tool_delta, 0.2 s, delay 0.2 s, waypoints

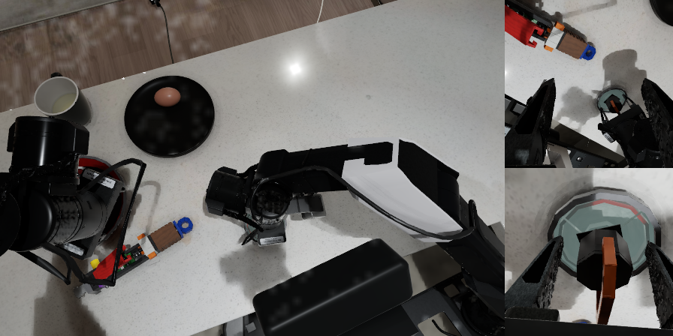R 26 694 119, -1 100 0, 13 0 -99, 64. L -206 497 99, -1 97 23, 38 -21 90, 66. Camera 718, 0 95 32, 100 0 0

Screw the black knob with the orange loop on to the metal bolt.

R499499496501498500499 L500500500501500500501
